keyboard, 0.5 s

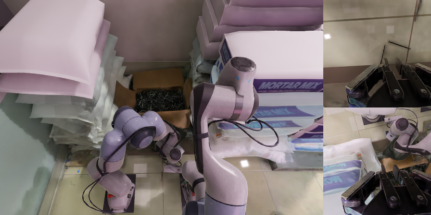R 233 658 384, 1 100 9, -99 0 15, 24. L 91 1308 371, -1 98 19, -100 -2 2, 23. Camera 1379, 1 84 54, 100 -2 0

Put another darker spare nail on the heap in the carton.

L> f17 w3
